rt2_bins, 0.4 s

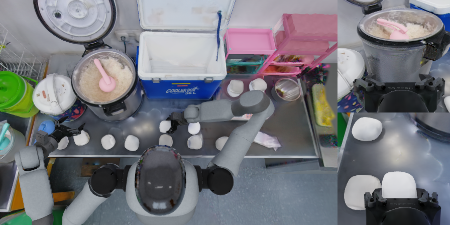R 336 -8 38, 1 50 -86, 100 0 1, 77. L 303 472 286, 77 -29 -57, -37 -93 -2, 102. Camera -12 -14 1308, 33 -1 -94, 1 -100 1

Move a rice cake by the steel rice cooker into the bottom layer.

0 128 128 114 128 128 128 74 128 128 128 128 128 128 0
